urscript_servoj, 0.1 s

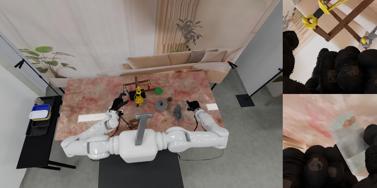R joints -100 -10 54 -78 -32 -2 -33, 408 -515 93, 30 33 -90, -95 14 -27, 45, tips 1 -113 204, 4 -173 200, 8 -122 130, 21 -120 123, 32 -118 111. L joints 73 -32 -31 -122 -6 10 46, 428 73 307, 34 -94 5, 94 34 0, 48, tips -18 113 192, -15 175 195, -1 122 125, 9 123 120, 18 125 101. Camera -197 -17 1426, 50 -3 -86, -9 -100 -2
servoj([-1.7439, -0.1757, 0.9491, -1.3700, -0.5561, -0.0369, -0.5721]) # right
rq_move(134) # right
set_thumb([0.001, -0.113, 0.204]) # right
set_index([0.004, -0.173, 0.200]) # right
set_middle([0.008, -0.122, 0.130]) # right
set_ring([0.021, -0.120, 0.123]) # right
set_little([0.032, -0.118, 0.111]) # right
servoj([1.2718, -0.5565, -0.5386, -2.1239, -0.1052, 0.1831, 0.8021]) # left
rq_move(127) # left
set_thumb([-0.018, 0.113, 0.192]) # left
set_index([-0.015, 0.175, 0.195]) # left
set_middle([-0.001, 0.122, 0.125]) # left
set_ring([0.009, 0.123, 0.120]) # left
set_little([0.018, 0.125, 0.101]) # left

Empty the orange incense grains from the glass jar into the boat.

servoj([-1.8422, -0.0392, 0.9071, -1.5168, -0.5758, 0.1310, -0.6072]) # right
rq_move(176) # right
set_thumb([0.000, -0.113, 0.204]) # right
set_middle([0.008, -0.122, 0.129]) # right
rq_move(121) # left
set_thumb([-0.017, 0.113, 0.192]) # left
set_index([-0.015, 0.174, 0.195]) # left
